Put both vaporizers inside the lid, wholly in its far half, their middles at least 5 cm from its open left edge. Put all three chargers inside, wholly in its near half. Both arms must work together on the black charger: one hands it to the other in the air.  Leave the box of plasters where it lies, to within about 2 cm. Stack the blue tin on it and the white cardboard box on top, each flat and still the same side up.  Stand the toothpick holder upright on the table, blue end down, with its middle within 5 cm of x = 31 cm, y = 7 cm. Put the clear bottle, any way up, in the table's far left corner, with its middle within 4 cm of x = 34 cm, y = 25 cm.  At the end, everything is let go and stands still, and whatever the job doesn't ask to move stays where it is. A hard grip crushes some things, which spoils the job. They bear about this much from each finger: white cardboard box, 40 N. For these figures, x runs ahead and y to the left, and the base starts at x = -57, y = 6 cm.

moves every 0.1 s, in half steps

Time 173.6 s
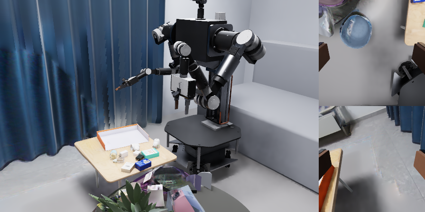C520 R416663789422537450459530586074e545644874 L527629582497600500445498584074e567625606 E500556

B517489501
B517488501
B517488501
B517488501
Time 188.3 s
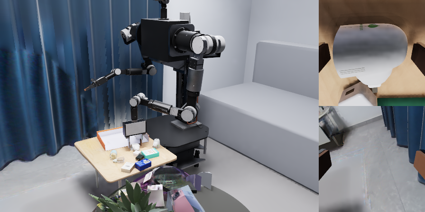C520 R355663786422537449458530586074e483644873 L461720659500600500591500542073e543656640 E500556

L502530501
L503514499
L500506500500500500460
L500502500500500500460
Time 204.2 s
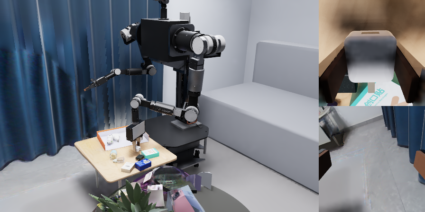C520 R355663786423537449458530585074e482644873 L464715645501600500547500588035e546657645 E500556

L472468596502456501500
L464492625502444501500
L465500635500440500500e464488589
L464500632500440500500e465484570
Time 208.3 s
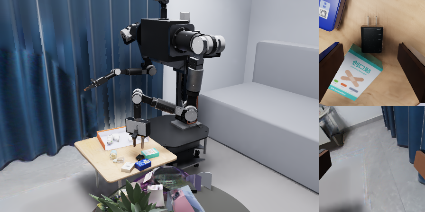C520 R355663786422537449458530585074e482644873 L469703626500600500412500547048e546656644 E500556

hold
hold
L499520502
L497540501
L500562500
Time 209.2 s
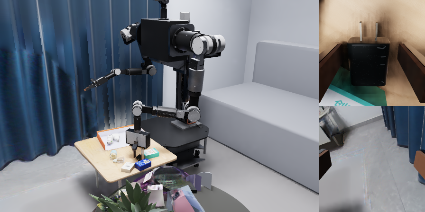C520 R355663786422537449458530585074e482644873 L469722627500600500412500547048e550657644 E500556

L502514501
L500506500500502500460
L500502500500502500460
L500500500500500500467
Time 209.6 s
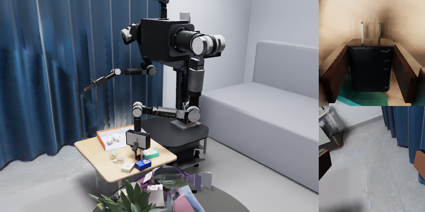C520 R355663786422537449458530585074e482644873 L469723627500600500412500547034e550657644 E500556

L500500500500500500467
L500500500500500500467
hold
R511500488501498496500 L500486500500500500506
R521500473501494491500 L500474500
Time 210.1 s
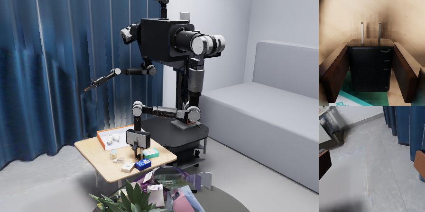C520 R357664784424539448457531585074e482645871 L469721627500600500412500547034e550657644 E500556

R542498444501488484500 L493450510497510505500
R562500419501484477500 L488428518494522506500
R568496406501482474500 L478420536487542508500
R574496400500480471500 L467414550482560517500
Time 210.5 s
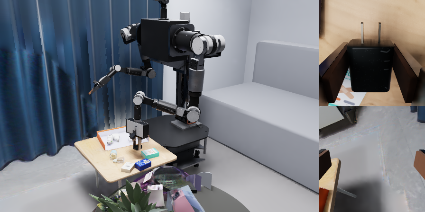C520 R371665767441553440453538580074e481649860 L465706633493600493426499568034e550657642 E500556

R573494402500480471500 L466426559484566521500
R575494398503480471500e478524399 L465436563483570522500
R572492399502480472500e477518394 L465464563486572524500
R572492399499480473500 L463486562491572525500
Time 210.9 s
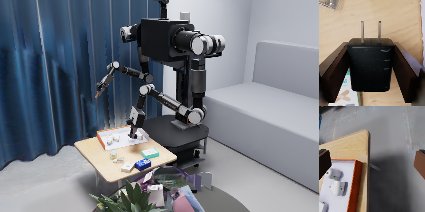C520 R388665745465566434451547573074e475654840 L456695647470595492473499596034e554657633 E500556

R573496397502480472500 L468496563495570526500e537498469
R575496398503480471500 L468498563497570527500e538498475
R572494399503480471495 L470500564502570526500
R576494397503480471495e446500423 L467500564505572525500
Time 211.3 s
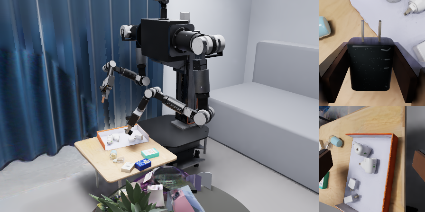C520 R405665723492573432452557567071e468654819 L448694662452587515528499596034e559655623 E500556

R576496397503480471492e440498431 L467500560508570524500e502482446
R575500401504478472492 L467500560513570523500e488480453
R575522401504480472492 L470500557516564520500
R575546401504480472492e460490452 L471498548513560516500
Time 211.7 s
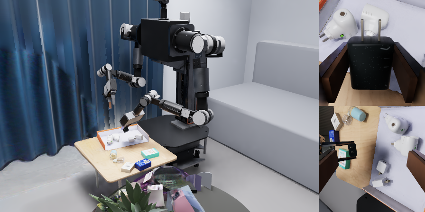C520 R422669701519574435456565562060e460652804 L442694676455575549573499568034e555649611 E500556

R575570406504480472492e450496467 L478498533509542511500e454482479
R567588415505482474492 L484498516504524508500e479504517
R550568440505486482492 L494498513505510503500
R530542465503492488493e464498488
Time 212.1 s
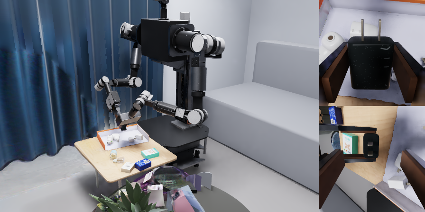C520 R434684686538571441460570559049e453651798 L439694680461571559583500555034e549648609 E500556

R513520484501496496500e469504503
R501508498 Le502508516
Le502508516
hold
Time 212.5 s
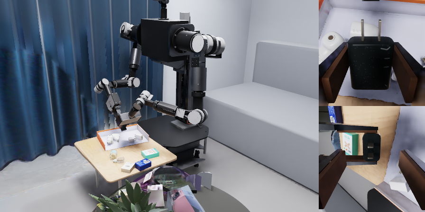C520 R435686685540571442460571559047e450651798 L439694680461571559583500555034e549648611 E500556

hold
hold
hold
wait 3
R506508492
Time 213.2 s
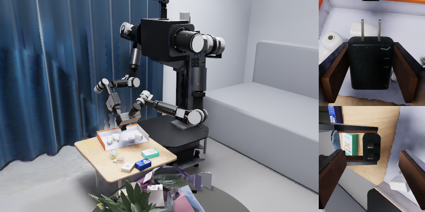C520 R435686684540571442460571559047e450651798 L439694679461571559583500556034e549648611 E500556

R511518483
R516526477
R520534470e477502499
R518528476e471504504
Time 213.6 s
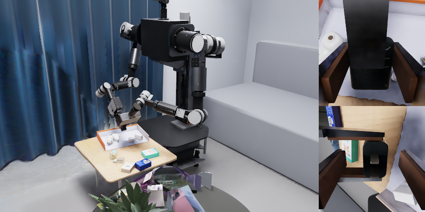C520 R439692679540571441460571558047e449651797 L439694679461571559583500555034e549648611 E500556

R512524486
R507514490
R503506495
R501500498501500498460e474504509
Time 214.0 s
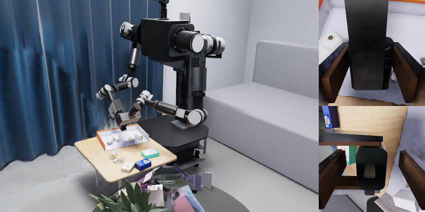C520 R440694677540571442461571559036e447651797 L439694679461571559583500555034e550648611 E500556

R501498498501500498460e469506511
R497502501500500500475
R500500500500500500480
R500500500500500500480
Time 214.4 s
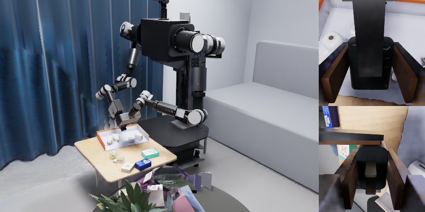C520 R440694677540571442461570559020e444651798 L439694679461571559583500555034e549648611 E500556

R500500500500500500480
hold
hold
hold
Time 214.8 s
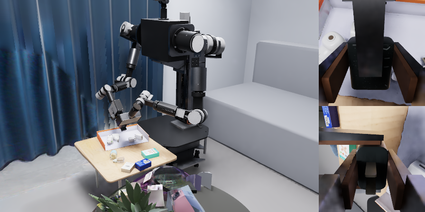C520 R440694677540571442461570559020e443651798 L439694679461571559583500555034e550648611 E500556

R500498500500500500506 L500500500500500500517
L500500500500500500517
L504492493500500500507
Re482504509 L508486488e511506509
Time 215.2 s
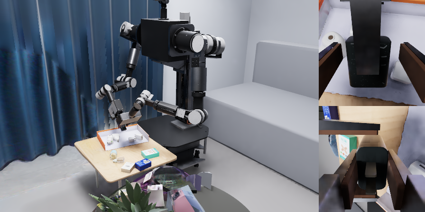C520 R440694677540571442461571559021e443651798 L440693679461571559583500555051e550648610 E500556

Re476504511 L516470472e519502501
L524454463
R502500516508500506500 L523470458495488497500
R505502532515500510500 L519490457492478494500
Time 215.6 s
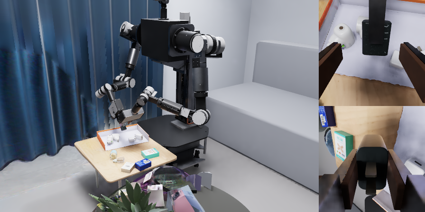C520 R440694679538575445459567562021e441652799 L444686671458573555580500560051e556648609 E500556

R511516567533500522500 L532498434486456486507
R515530596548500532500e476504508 L545500407479434477507
R516548606551500539500e479502503 L551500397480426472509
R515566615556500542500 L552502396485424468507
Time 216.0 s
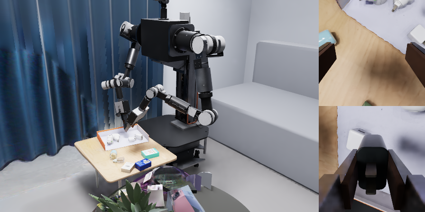C520 R443703701516596478447527580020e440652799 L454686653455586524542497591063e563648607 E500556

R515558597547498534500 L558502377484422463509
R512546573537498524500 L566500359486412459507e480458472
R507532541520500513500e495480497 L559506369495414461500e512526561
R503516514506500506500 L559522397507418461500
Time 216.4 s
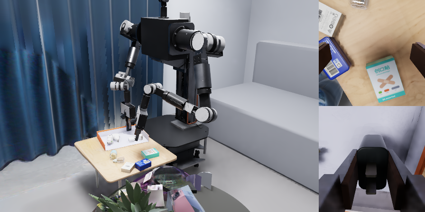C520 R445711714501600500445501583020e442649797 L467689626478598496480500598071e558639596 E500556

R498512506 L551552402510424466500
R499504504 L546576406513430473500
L536564431512450479500
R499504502e476498501 L522542459508470488500e506508516
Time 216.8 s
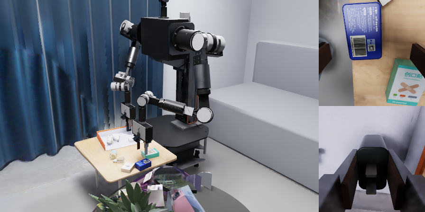C520 R446712714501600500445500583020e441649798 L476702609499600499439500580071e559641599 E500556

R499504502e476498501 L509518482503486495500e503506514
R496504502 L502504497
R499502502
hold
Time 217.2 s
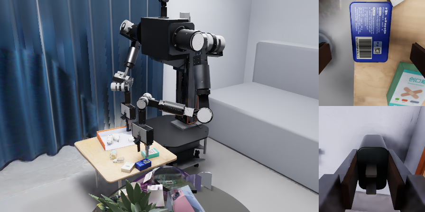C520 R445712714500600500445500583020e439649798 L477704607500600500437500577071e559642601 E500556

hold
hold
hold
hold
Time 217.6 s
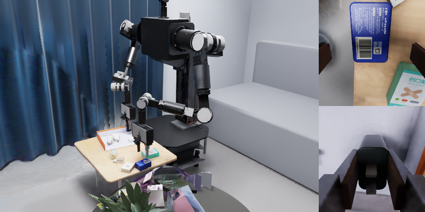C520 R445712714500600500445500583020e439649798 L477703607500600500437500577071e559642601 E500556

hold
R500510500
R500522500501500498500
R500524500
R500522500
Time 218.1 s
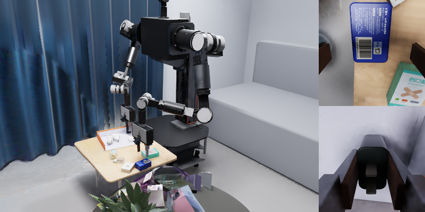C520 R445717714501600501445500584020e439649798 L477703607500600500437500577071e559642601 E500556

R502512501
R502504501e486498500
R500502500500498500514e482496498
R497498501500498500513
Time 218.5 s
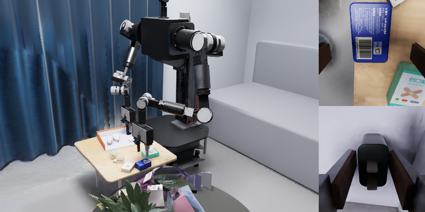C520 R445718714501600501444500583031e437649798 L477703607500600500437500577071e559642601 E500556

R500498500500500500505
hold
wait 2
R500480500 L500518500
R500460500 L502538501500504500500
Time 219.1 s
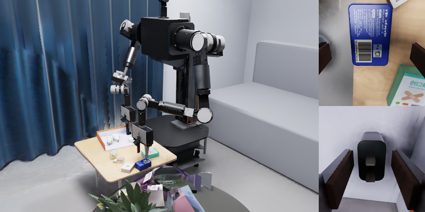C520 R445715715501600501444500583033e436649798 L476706607500600500437500578071e560642601 E500556

R496430502 L504560501
R493404507 L503574499
R472414534 L503562502
R455426561 L503548502
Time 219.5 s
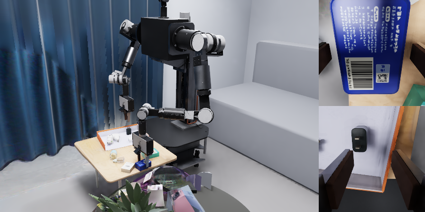C520 R441698720501600501444500583033e432649800 L477720607500600500438500578071e561644604 E500556

R441462581 L502528501
R433490593 L502512501
R448498574 L502504501500500500460
R469500542 L502500501500500500460
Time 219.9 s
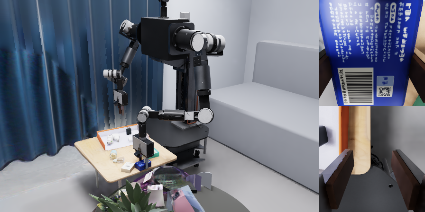C520 R430694736501600501444500583033e424652813 L477723607500600500438500578051e561644605 E500556

R487500520 L500498500500500500460
R497500505 L500498500500500500460
L500500500500500500460
hold
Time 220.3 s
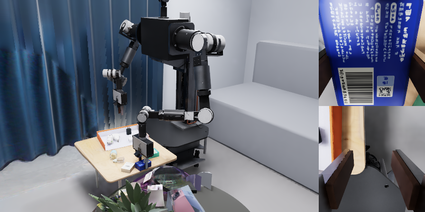C520 R429695738501600501444500583033e424652815 L477723607500600500438500578052e561644604 E500556

L500482500500500500506
L500468500
L502446508
L505428518500502500500
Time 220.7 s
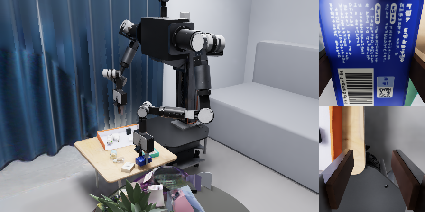C520 R429695738501600501444500583033e424652815 L478714609500600500438500579052e561644604 E500556

L511452548500510500500
L518478577500516500500
L526492601502518501500
L530498614502520501500e517528554
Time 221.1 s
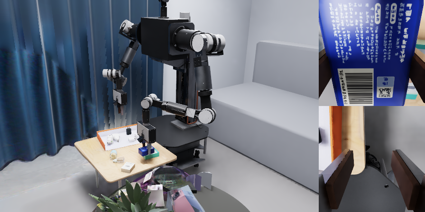C520 R429695738501600501444500583033e424652815 L482709626500600500448500586052e563646608 E500556

L527500593500516500500e512526554
L519502573500514500500
L511500541500508500500
L503498517
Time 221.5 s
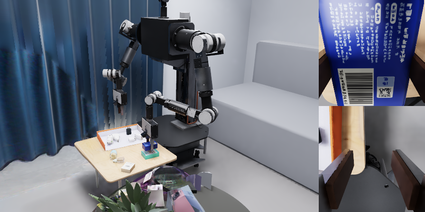C520 R429695738501600501444500583033e424652815 L485709639500600500456500590052e565650615 E500556

L501500506e504508522
L500500500e504506519
hold
hold
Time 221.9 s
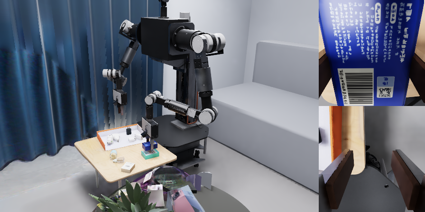C520 R429695738501600501444500583033e424652815 L485709639500600500456500590052e565651618 E500556

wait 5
L502510501
L500522500
L500524500
L502522501501502498500
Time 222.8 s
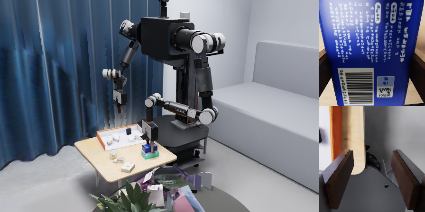C520 R429695738501600501444500583033e424652815 L485714639500600500456500590052e566651619 E500556

L502514501e506506521
L500506500e508508524
L499502502500500500514
L500498500500500500514
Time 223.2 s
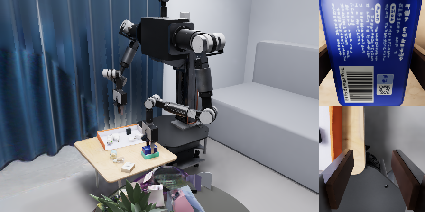C520 R429695738501600501444500583033e424652815 L485715639500600500456500590062e566652621 E500556

L500498500500500500505
hold
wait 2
L500480500
L500462500
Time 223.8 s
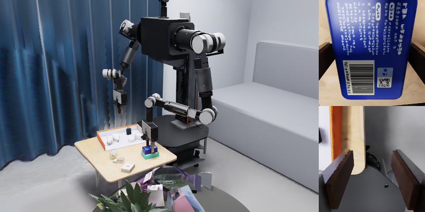C520 R429695738501600501444500583033e424652815 L486713639501600500456500590065e566652621 E500556

L489446488502492501500
L479436477502486501500
L454458446499468502500
L433486417499452502500e445498514
